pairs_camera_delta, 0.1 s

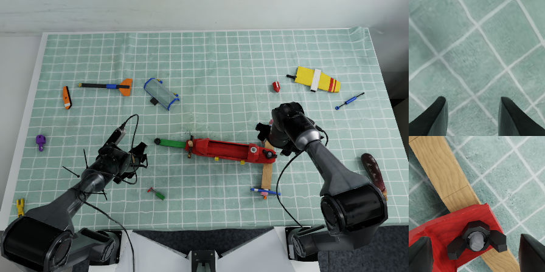R 223 33 873, 8 37 93, 80 53 -28, 59. L -225 92 908, 2 14 99, 58 -81 10, 34. Camera 928, 0 -36 -93

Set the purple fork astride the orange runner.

R: position x=+0 y=+0 z=+0 grip=+1 | L: position x=-28 y=-22 z=+7 rotation rx=+4.4 ry=-2.0 rz=+1.9 grip=+1
